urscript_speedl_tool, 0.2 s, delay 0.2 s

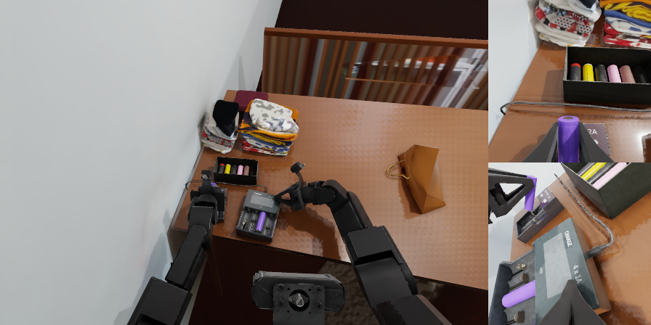R 101 827 527, -88 46 16, 41 54 74, 0. L -112 801 554, 5 45 89, 100 -1 -6, 17. Camera 871, -1 77 63, 100 1 0

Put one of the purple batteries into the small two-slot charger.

speedl(in_tool([0.000, 0.000, 0.000, -0.02, -0.02, 0.00]), a=5) # right
rq_move(255) # right
speedl(in_tool([-0.035, -0.006, 0.008, 0.00, -0.06, 0.02]), a=5) # left
rq_move(255) # left
